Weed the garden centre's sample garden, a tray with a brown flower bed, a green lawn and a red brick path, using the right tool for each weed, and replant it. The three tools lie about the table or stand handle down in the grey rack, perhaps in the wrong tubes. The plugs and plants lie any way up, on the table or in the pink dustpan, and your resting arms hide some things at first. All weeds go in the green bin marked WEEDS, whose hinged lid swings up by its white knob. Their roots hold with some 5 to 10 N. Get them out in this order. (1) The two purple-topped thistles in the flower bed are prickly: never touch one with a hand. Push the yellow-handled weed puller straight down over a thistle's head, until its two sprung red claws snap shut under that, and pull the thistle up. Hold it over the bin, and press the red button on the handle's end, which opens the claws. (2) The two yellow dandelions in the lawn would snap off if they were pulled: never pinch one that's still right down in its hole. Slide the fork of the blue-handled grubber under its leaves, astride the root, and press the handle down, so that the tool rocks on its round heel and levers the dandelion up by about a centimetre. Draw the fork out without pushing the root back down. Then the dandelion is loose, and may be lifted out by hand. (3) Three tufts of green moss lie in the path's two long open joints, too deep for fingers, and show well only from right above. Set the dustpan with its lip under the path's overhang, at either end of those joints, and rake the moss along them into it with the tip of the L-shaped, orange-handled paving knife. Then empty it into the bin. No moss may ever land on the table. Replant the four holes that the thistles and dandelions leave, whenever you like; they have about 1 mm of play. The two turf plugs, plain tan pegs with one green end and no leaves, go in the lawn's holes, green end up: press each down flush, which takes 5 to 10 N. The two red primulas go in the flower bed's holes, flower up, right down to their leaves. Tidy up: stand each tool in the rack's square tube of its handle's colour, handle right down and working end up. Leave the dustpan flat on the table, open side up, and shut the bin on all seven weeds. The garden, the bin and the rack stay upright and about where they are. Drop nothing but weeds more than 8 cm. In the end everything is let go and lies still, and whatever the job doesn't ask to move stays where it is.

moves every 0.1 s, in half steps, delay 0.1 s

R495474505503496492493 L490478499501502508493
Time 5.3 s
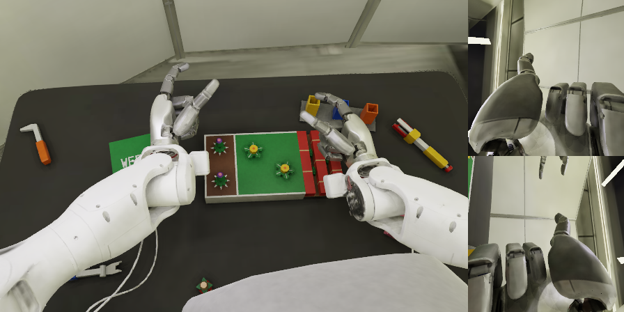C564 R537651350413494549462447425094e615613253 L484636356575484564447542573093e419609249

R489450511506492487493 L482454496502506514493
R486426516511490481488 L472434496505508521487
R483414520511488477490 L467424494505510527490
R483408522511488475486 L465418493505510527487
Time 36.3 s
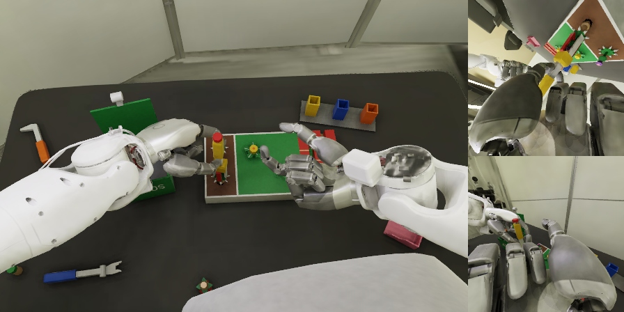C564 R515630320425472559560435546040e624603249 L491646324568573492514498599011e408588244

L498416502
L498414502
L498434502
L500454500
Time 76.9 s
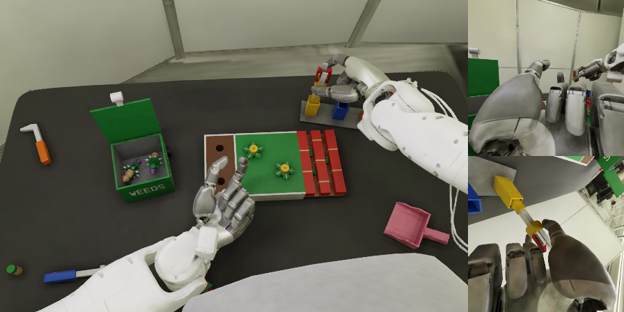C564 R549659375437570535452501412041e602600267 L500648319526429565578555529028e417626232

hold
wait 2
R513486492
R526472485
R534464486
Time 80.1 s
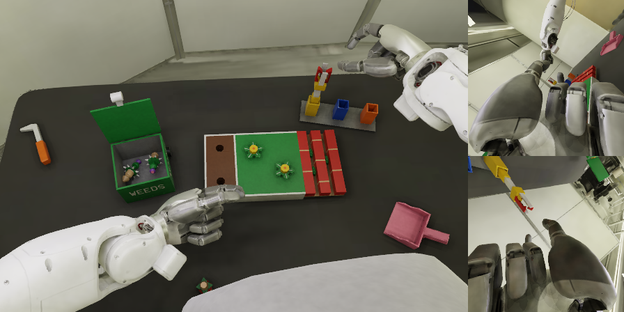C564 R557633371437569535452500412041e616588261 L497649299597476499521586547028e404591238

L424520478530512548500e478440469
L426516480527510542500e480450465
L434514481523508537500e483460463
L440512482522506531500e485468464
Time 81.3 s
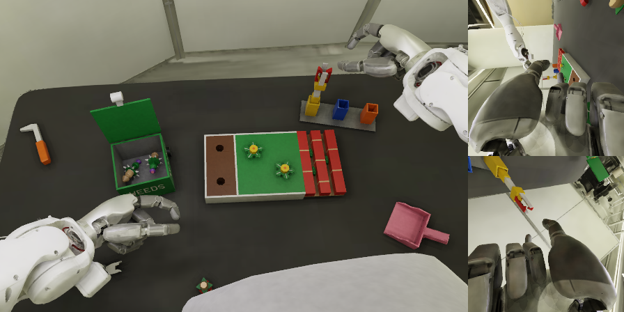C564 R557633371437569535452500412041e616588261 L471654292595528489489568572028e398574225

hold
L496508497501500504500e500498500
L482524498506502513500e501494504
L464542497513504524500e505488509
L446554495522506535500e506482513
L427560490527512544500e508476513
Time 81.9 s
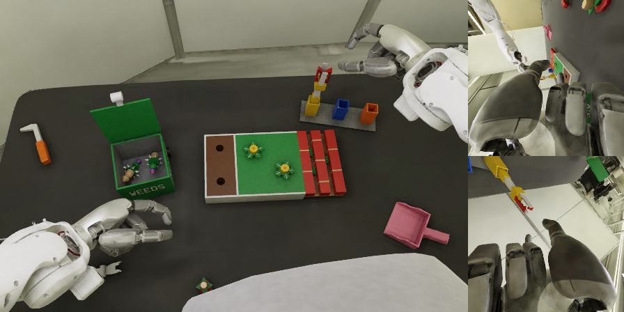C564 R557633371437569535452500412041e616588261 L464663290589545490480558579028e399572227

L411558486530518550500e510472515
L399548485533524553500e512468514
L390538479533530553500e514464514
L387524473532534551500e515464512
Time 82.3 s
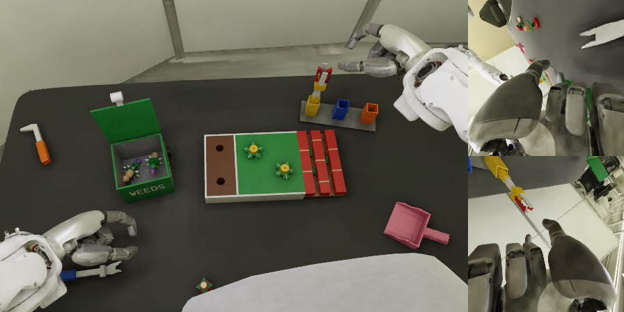C564 R557633371437569535452500412041e616588261 L438674286558581492480524595028e402565230

L387510467528538546500e515462508
L397498466525538542500e515464506
L408490464520536535500e514468504
L424486466514532528500e512472502
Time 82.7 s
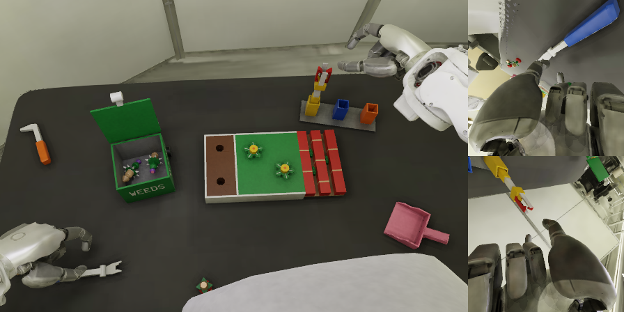C564 R557633371437569535452500412041e616588261 L419674279532595495501505600028e404559231

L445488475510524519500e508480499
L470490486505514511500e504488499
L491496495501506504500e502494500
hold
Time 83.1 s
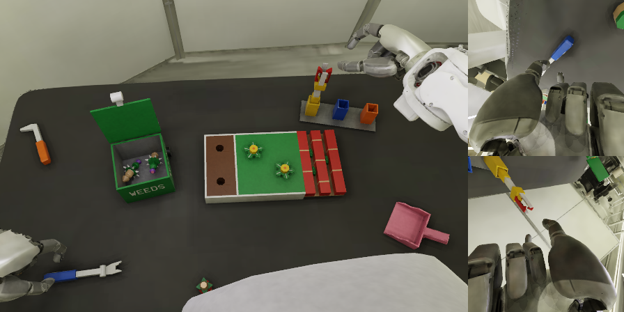C564 R557633371437569535452500412041e616588261 L411672275521598496513502599028e405556231

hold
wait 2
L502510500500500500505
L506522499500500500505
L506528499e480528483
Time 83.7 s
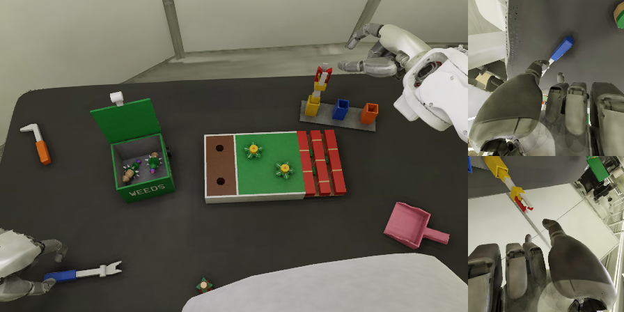C564 R557633371437569535452500412041e616588261 L412675275521598496513502599032e405557231

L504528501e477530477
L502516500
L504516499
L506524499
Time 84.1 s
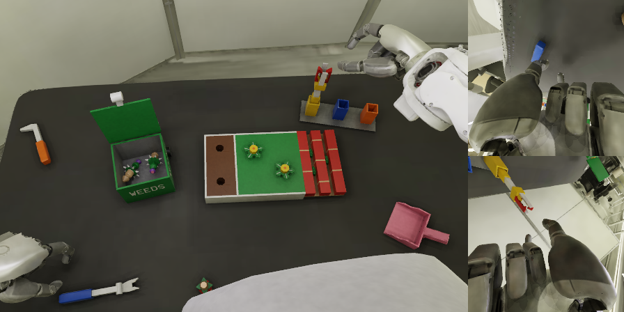C564 R557633371437569535452500412041e616588261 L413679276521598496513502599032e402562228

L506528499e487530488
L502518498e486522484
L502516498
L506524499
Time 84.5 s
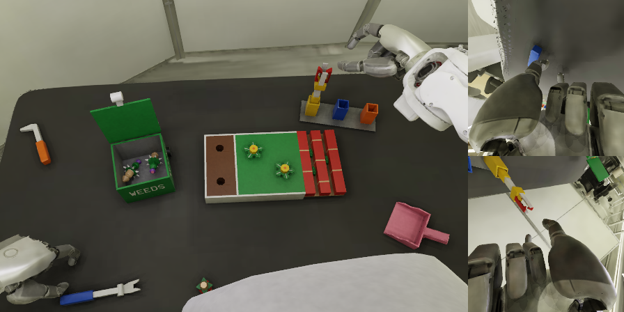C564 R557633371437569535452500412041e616588261 L414684275521598496513501599032e400567228

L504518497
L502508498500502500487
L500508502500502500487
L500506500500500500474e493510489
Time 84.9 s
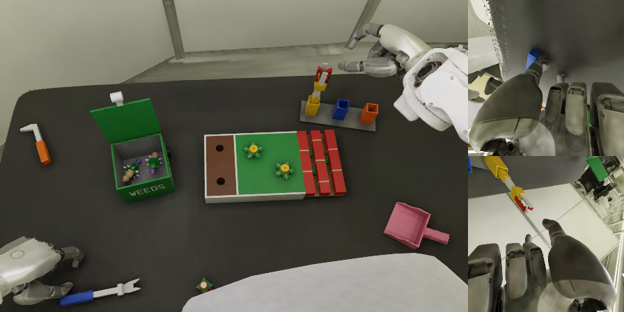C564 R557633371437569535452500412041e616588261 L414687275521598496514501599021e400569228

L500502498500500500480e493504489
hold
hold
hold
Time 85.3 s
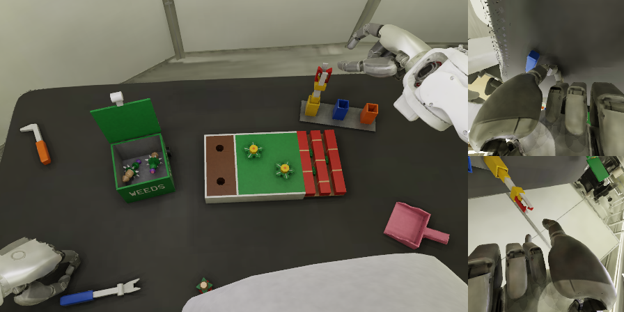C564 R557633371437569535452500412041e616588261 L414687275521598495514502599000e399568227

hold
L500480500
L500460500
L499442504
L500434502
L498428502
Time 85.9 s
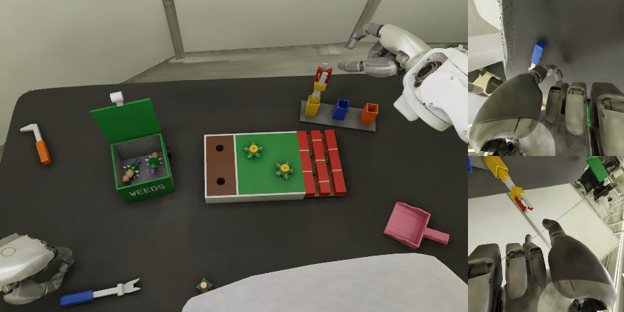C564 R557633371437569535452500412041e616588261 L414676275521598495514502599000e402560225

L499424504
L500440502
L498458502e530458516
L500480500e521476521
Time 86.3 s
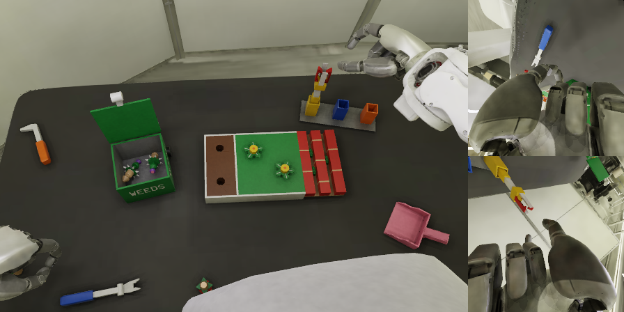C564 R557633371437569535452500412041e616588261 L414663276522598496514501599000e406549224

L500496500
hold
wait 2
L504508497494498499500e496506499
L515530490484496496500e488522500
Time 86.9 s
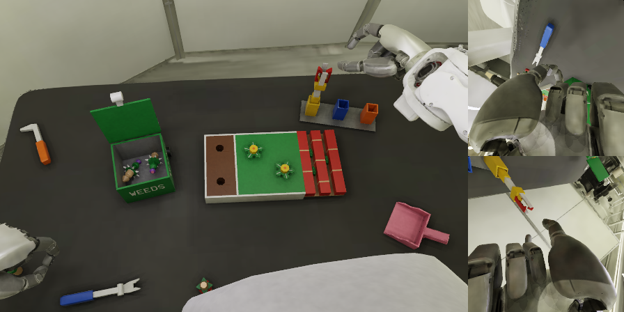C564 R557633371437569535452500412041e616588261 L415663275522597494514503599000e407549226

L526552483472494494500e478540501
L529560476465492493500e474550499
L528556471465492493500e474552495
L522544473468492496500e479544491
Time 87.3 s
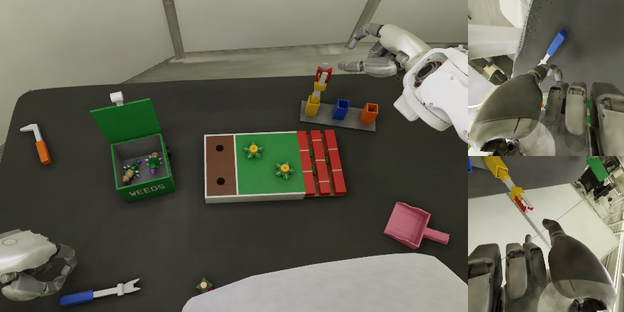C564 R557633371437569535452500412041e616588261 L421675270527592472509526596000e403556226

L511526481480494499500e487526492
L503510492494498499500e496510497
hold
hold
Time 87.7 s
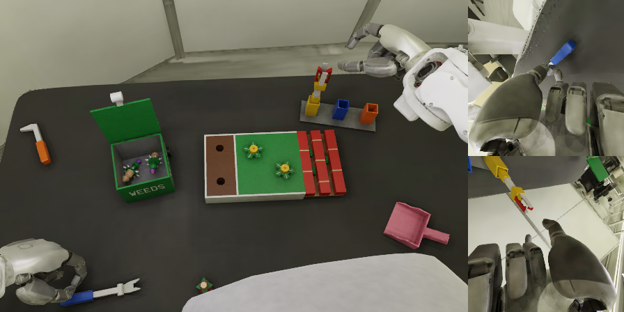C564 R557633371437569535452500412041e616588261 L422678268528589465507534594000e401561225

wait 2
L502504498500500500515
L503508496500500500515
L503510494500500500524
L503512494500500500517
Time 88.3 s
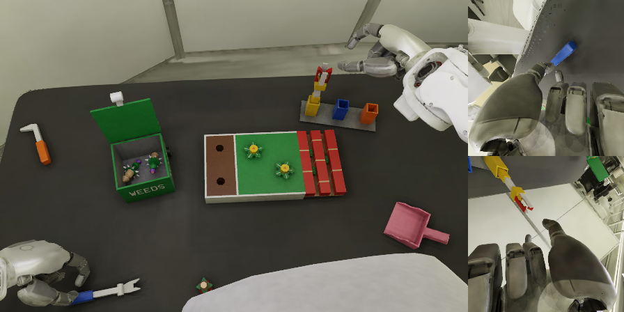C564 R557633371437569535452500412041e616588261 L423679267529589465507534594019e401562225

L505514495500500502516
L505516493500500502510
L508518489500500500505e491518489
L510522487e489522489
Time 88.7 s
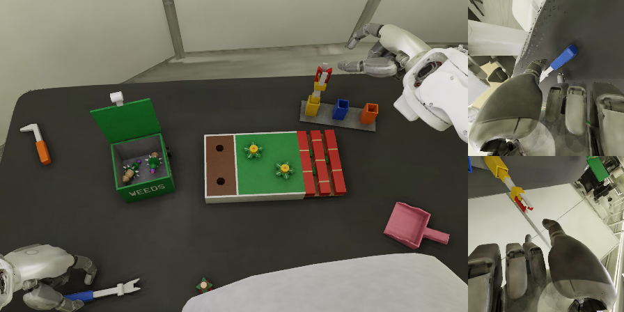C564 R557633371437569535452500412041e616588261 L424683265528589465507534594035e400564225

L505516493500500500493
L500508498500500500493
L500506500500500500489
L500508500500500500491
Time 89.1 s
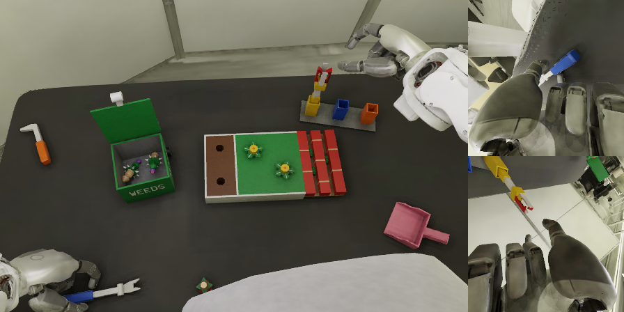C564 R557633371437569535452500412041e616588261 L425685265529589465507534594023e399567224

L500506500500500500477
L500502500500500500480
L498500500500500502485
L498500500500500502485
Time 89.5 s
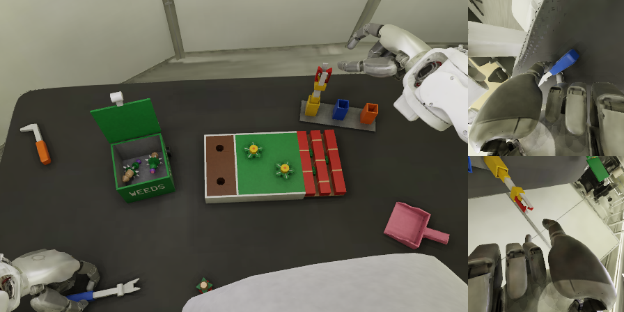C564 R557633371437569535452500412041e616588261 L425686265529589465507534594017e399567224

L500500500500500500485
L500482500
L500462500
L500444502
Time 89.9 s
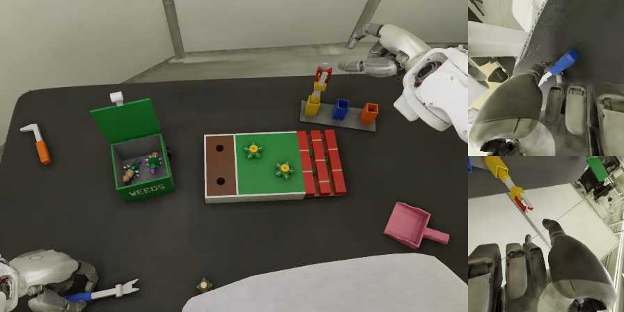C564 R557633371437569535452500412041e616588261 L425682265529589465507534594017e400563223

L500436500
L499446504
L500458502
L500478500e522470519
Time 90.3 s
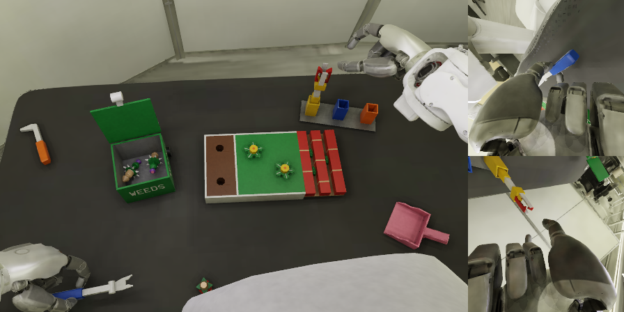C564 R557633371437569535452500412041e616588261 L425670265529589465507534594017e403554223

L500496502e515486522
hold
L500500500
hold
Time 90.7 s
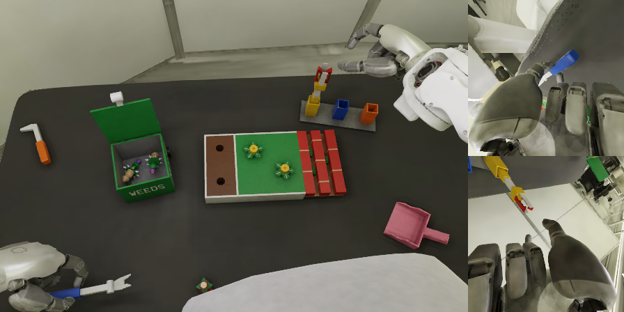C564 R557633371437569535452500412041e616588261 L425670265528589465507534594017e406551226

hold
L499496510500498502490e503496504
L499490536499496506490e512492518
L501484569499492510490e520490533
L516476595501488510490e530488546
L538472612499486508490e539490558
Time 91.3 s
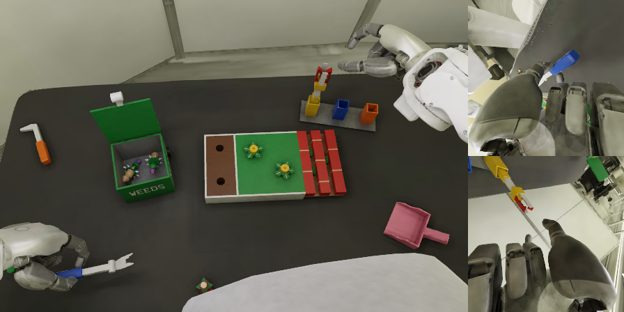C564 R557633371437569535452500412041e616588261 L427665282526591467497535594017e411549234

L567472618495488505490e546494567
L600474614494490501490e553500570
L628478599491492495490e557508570
L645482576489494489490e556514564
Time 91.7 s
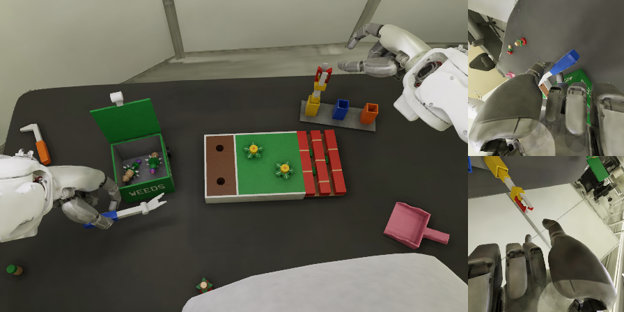C564 R557633371437569535452500412041e616588261 L451660305530588464491540591017e421550247

L651486550486496486490e553516555
L639488530485500488490e546518546
L609490514487502488490e534516533
L566496505491500493490e520510519
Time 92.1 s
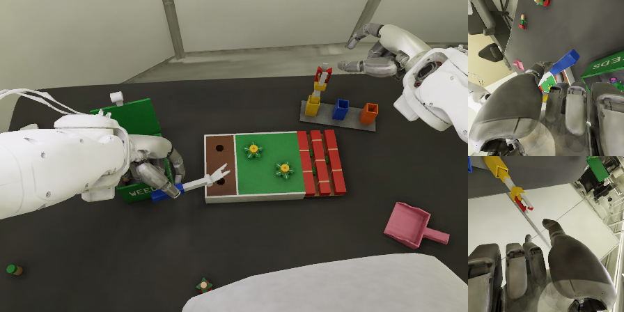C564 R557633371437569535452500412041e616588261 L476657311538582457494549587017e429552255

L524500499e507504507
hold
hold
hold
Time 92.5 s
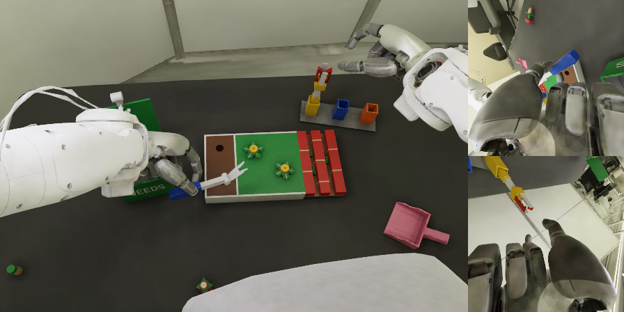C564 R557633371437569535452500412041e616588261 L479657311539581456494550586017e432554258

hold
L497504506499502506490e505504505
L497516524500506518490e518514516
L497530542498510534490e536528533
L499536554498510544490e549540541
L504534561502510549490e555548542
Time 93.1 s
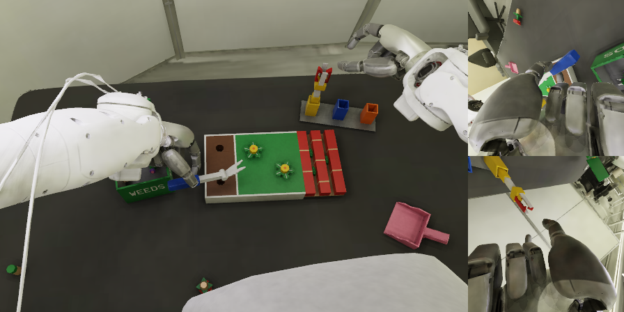C564 R557633371437569535452500412041e616588261 L478662320517587453487549586017e438559263

L506526561502508549490e558554538
L509518554502506545490e556552532
L511512538504504535490e546544522
L508508519502502518490e527526512
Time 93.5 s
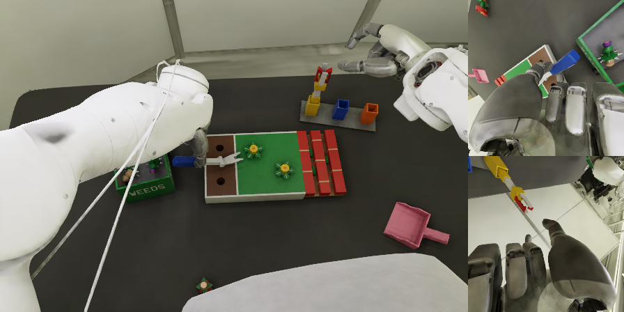C564 R557633371437569535452500412041e616588261 L479666332484588455476540588017e448569269

L503504506499500506490e510510503
hold
hold
hold
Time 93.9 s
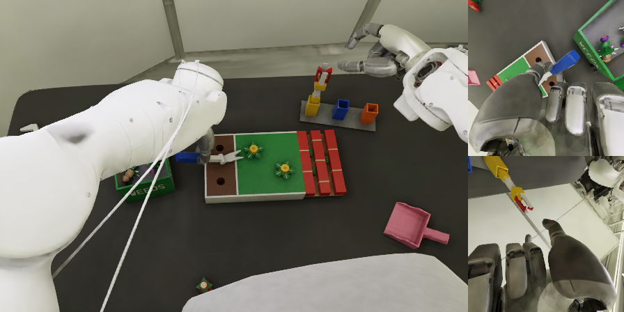C564 R557633371437569535452500412041e616588261 L480666333483588455475540588017e451571270

hold
L504508501502500502490
L508516499503498504490
L516510502
L522504505
L521502507e532498504
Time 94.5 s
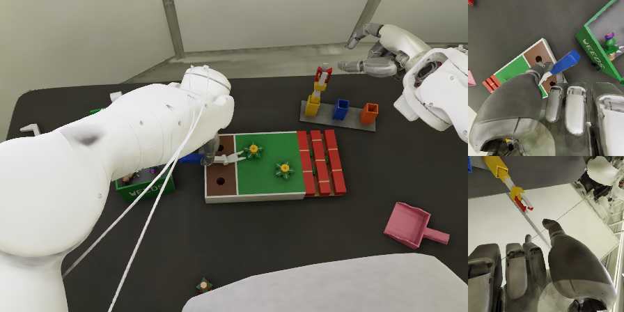C564 R557633371437569535452500412041e616588261 L482668333482588456473538588016e454572271

L523500507e534498504
L523500507
L523500507
L523500507
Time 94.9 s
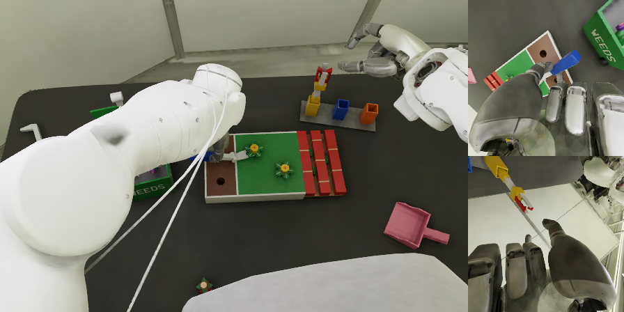C564 R557633371437569535452500412041e616588261 L488668335481588456473538588016e459573272

L524502505
L512506502503500492490
L500508498504500484490
L496508497505500480490
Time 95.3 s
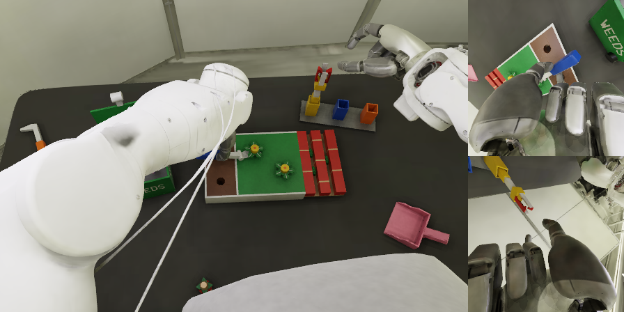C564 R557633371437569535452500412041e616588261 L489669336486590458475538589016e458574272

L496508497507500481490
L496508497507500481490
L496510497505500480490
L496510497505500480490
